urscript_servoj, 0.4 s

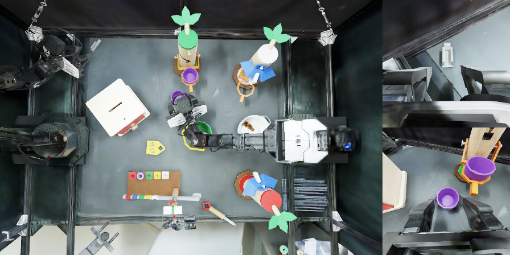R joints 0 33 15 -84 54 131, 164 21 30, 80 34 -50, 39 -92 0, 57. L joints 98 6 62 56 -43 -21, 342 389 35, 67 -49 -56, -59 -81 0, 40. Camera 2 -3 852, 6 -3 -100, 0 -100 3
servoj([-0.0004, 0.5778, 0.2682, -1.4651, 0.9374, 2.2868]) # right
rq_move(49) # right
servoj([1.7024, 0.1035, 1.0866, 0.9848, -0.7566, -0.3613]) # left
rq_move(112) # left

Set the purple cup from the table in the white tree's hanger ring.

servoj([-0.0004, 0.5471, 0.2721, -1.4548, 0.9393, 2.2652]) # right
rq_move(100) # right
rq_move(111) # left
